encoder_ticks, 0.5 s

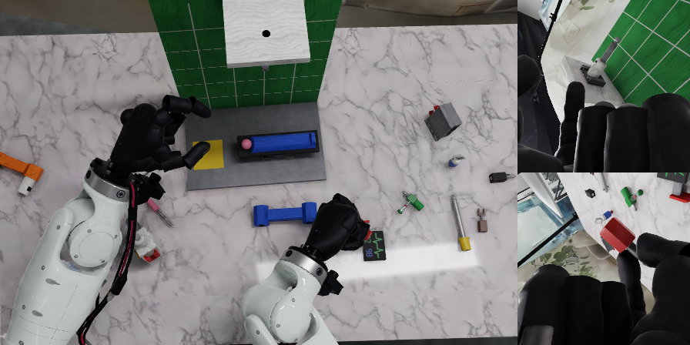R joints -105 -89 58 -105 -163 32 59, 368 -196 131, 23 -40 -89, -71 55 -43, 6, tips -6 -151 190, 1 -153 179, -30 -137 94, -13 -136 82, 2 -128 80. L joints 84 -61 -70 -103 19 -18 7, 467 54 357, -3 -100 -7, 96 -5 28, 34, tips -36 145 187, -25 178 183, -29 139 85, -18 136 76, 1 130 70. Camera 165 -24 1124, 29 0 -96, -2 -100 0
849,1037,2706,856,189,2408,2725,6,-6,-151,190,1,-153,179,-30,-137,94,-13,-136,82,2,-128,80,3009,1359,1250,871,2266,1838,2131,34,-36,145,187,-25,178,183,-29,139,85,-18,136,76,1,130,70

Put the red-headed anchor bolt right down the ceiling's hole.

837,1184,2630,817,147,2348,2661,0,-6,-151,190,1,-153,179,-30,-137,94,-13,-136,82,2,-128,80,2986,1448,1255,830,2374,1732,2111,32,-36,145,187,-25,178,183,-29,139,85,-18,136,76,1,130,70
